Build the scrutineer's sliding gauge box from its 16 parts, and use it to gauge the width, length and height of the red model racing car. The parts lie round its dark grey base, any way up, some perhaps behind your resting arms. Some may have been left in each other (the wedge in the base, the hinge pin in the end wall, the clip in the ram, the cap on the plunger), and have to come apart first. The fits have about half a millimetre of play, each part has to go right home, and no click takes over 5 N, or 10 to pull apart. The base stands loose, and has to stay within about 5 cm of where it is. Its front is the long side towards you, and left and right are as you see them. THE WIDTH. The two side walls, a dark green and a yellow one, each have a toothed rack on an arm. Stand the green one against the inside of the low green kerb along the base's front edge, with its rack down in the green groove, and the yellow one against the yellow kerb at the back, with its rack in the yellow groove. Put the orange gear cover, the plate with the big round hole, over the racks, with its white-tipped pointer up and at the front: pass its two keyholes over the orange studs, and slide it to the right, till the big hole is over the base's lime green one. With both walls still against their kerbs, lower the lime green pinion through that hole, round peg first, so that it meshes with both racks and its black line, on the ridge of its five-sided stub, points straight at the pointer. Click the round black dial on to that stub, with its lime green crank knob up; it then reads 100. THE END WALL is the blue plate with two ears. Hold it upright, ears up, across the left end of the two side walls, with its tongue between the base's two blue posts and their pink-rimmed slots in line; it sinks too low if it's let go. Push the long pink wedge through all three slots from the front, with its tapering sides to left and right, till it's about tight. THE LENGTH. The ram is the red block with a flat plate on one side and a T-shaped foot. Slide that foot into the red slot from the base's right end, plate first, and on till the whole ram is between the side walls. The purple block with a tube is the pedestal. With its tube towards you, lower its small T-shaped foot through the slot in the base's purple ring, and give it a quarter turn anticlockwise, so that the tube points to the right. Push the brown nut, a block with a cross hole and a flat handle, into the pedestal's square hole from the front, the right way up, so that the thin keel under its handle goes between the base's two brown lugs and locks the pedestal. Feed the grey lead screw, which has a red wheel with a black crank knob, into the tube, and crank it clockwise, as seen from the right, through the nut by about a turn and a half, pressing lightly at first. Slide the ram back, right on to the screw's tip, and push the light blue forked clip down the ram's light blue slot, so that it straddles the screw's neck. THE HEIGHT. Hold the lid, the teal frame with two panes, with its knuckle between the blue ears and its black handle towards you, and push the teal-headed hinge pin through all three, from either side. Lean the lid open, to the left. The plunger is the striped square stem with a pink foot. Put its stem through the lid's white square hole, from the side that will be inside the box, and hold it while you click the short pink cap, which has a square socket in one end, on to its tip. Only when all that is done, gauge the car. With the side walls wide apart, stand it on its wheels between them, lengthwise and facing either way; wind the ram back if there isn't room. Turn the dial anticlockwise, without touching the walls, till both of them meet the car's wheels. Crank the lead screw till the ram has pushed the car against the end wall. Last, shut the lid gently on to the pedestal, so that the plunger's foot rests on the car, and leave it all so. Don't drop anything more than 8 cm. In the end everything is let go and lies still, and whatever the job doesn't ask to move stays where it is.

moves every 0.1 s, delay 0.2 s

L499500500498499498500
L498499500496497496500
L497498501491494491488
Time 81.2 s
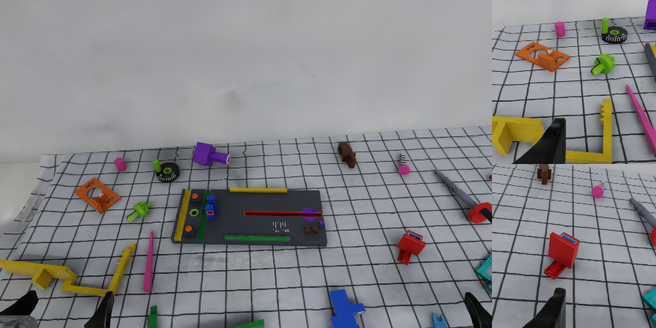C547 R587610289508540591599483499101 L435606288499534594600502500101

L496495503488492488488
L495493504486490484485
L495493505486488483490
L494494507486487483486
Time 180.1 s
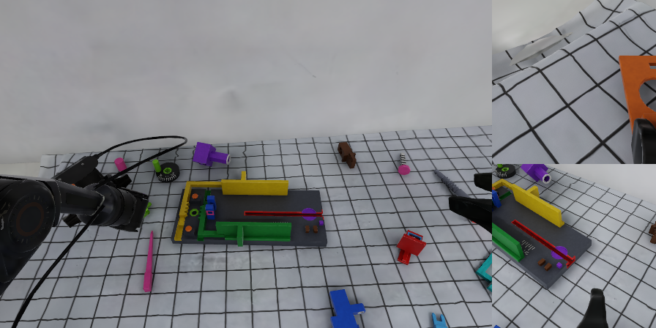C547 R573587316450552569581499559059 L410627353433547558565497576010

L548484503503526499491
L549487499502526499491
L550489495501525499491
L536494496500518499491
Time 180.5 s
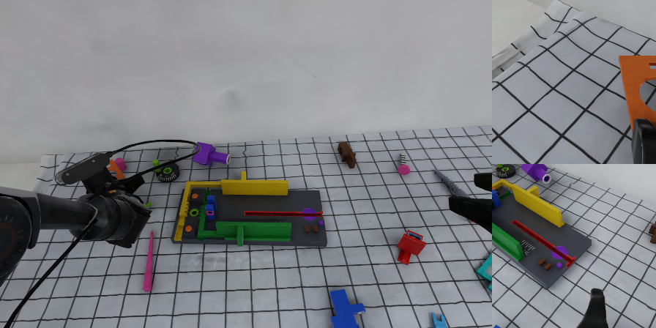C547 R573587316450552569581499559059 L421622353448544573580496559010

L536495493500518499491
L539495489499520499491
L533497490499516499491
L535498488499517499491
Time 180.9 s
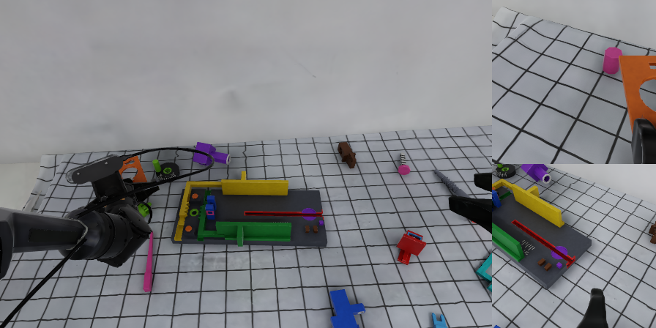C547 R573587316450552569581499559059 L432619349464544583591495542010

L538499484498519500491
L532500485498516500491
L534501482497518500491
L534502479497518499491
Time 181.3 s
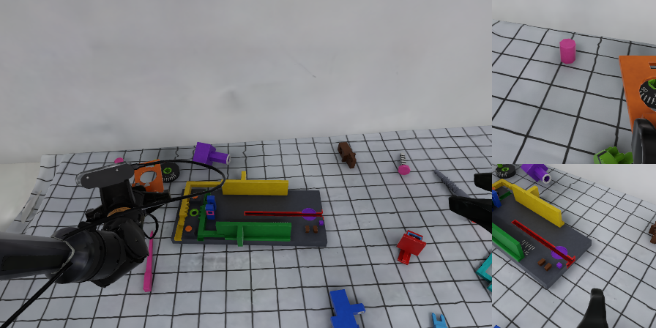C547 R573587316450552569581499559059 L443617344481544588597496523010

L531502480497516499491
L528506482497515500491
L524508484498513500491
L521509485498511500491
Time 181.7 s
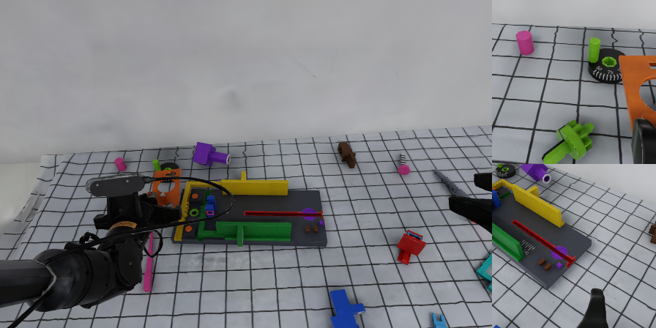C547 R573587316450552569581499559059 L450617337495546589600497507010

L516507489498508499491
L511507495499505499491
L508508498
L507510499
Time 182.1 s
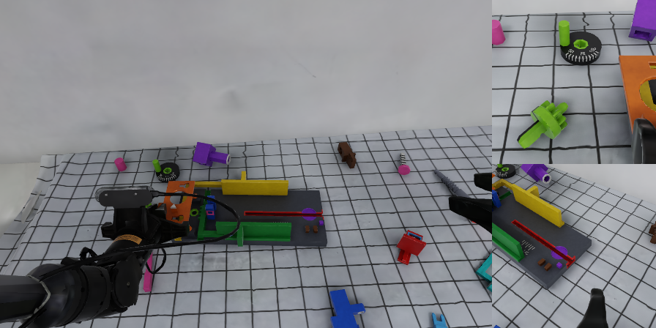C547 R573587316450552569581499559059 L454619334502548588600497499010

L506513499
L505513499
L505513499
L505513499
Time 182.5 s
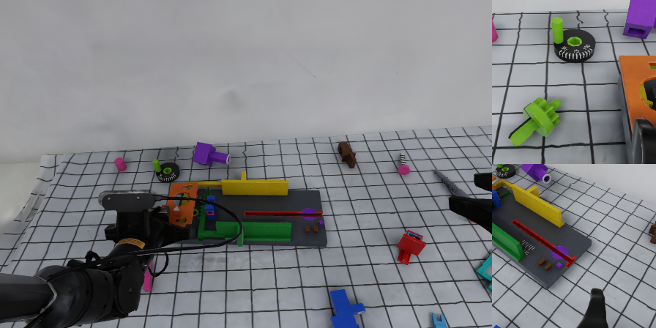C547 R573587316450552569581499559059 L455621334503547588600496499010

L504512499
L503509499
L503506500
L503505500
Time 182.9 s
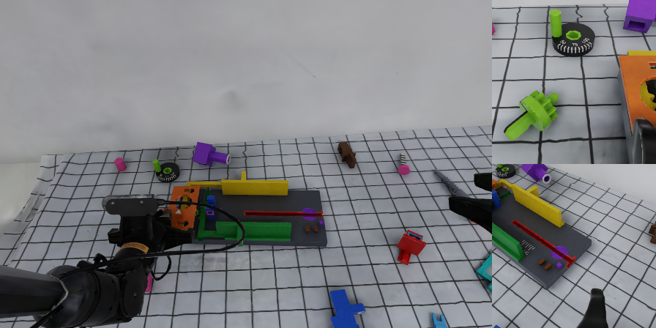C547 R573587316450552569581499559059 L455623334503547588600496499010

L503506500
L503506500
L503504500
L502502500
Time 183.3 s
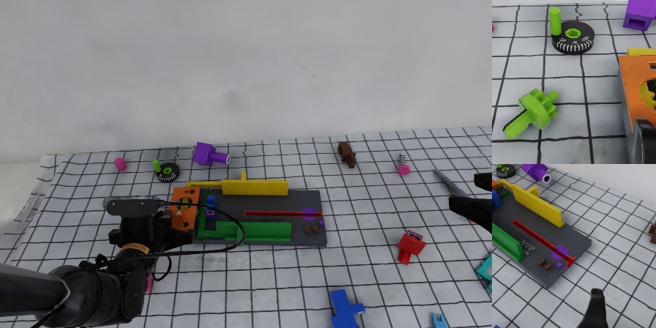C547 R573587316450552569581499559059 L456624333503548588600496499010

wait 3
L501499500
L502500500500501500491
hold
hold
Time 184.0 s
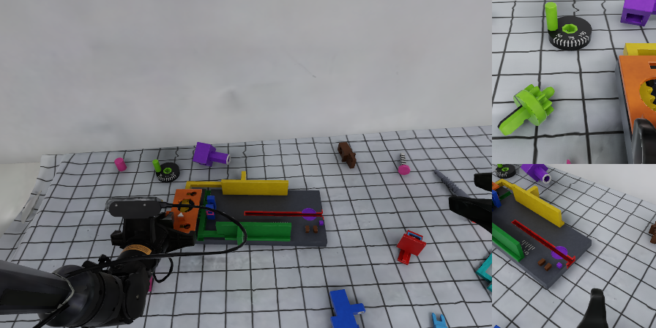C547 R573587316450552569581499559059 L457625333504548588600496497010

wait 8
L500502500
L500505500
L500506501
L500507501
